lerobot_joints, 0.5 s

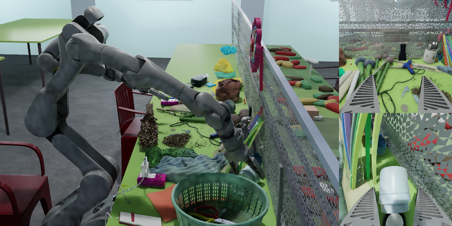R joints 38 -35 -137 -35 74 -2 44, 728 -342 51, 42 29 -86, 81 -55 21, 107. L joints 126 -17 -5 -163 6 16 -20, 341 246 190, 93 -3 -36, -3 -100 -1, 119. Camera 546 -1769 827, -9 93 -34, 100 10 0
{"right_j1.pos": 37.9, "right_j2.pos": -34.9, "right_j3.pos": -136.9, "right_j4.pos": -35.2, "right_j5.pos": 74.2, "right_j6.pos": -2.2, "right_j7.pos": 44.2, "right_grip.pos": 89, "left_j1.pos": 126.4, "left_j2.pos": -16.6, "left_j3.pos": -5.3, "left_j4.pos": -163.0, "left_j5.pos": 5.9, "left_j6.pos": 15.8, "left_j7.pos": -19.8, "left_grip.pos": 99}

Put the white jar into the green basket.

{"right_j1.pos": 34.1, "right_j2.pos": -32.4, "right_j3.pos": -136.0, "right_j4.pos": -28.8, "right_j5.pos": 75.4, "right_j6.pos": -0.7, "right_j7.pos": 46.6, "right_grip.pos": 38, "left_j1.pos": 126.4, "left_j2.pos": -16.6, "left_j3.pos": -5.3, "left_j4.pos": -163.0, "left_j5.pos": 5.9, "left_j6.pos": 15.8, "left_j7.pos": -19.8, "left_grip.pos": 99}
